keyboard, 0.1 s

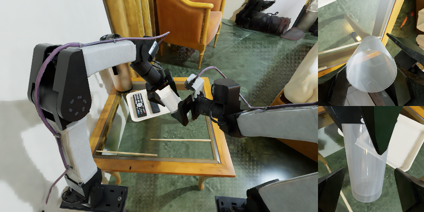R 63 435 401, -75 28 60, 61 -3 79, 86. L 22 405 424, 56 83 5, 82 -56 13, 68. Camera 567, -4 73 69, 100 5 0

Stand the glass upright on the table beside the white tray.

R> d2 s1 L> a2 w2 x20
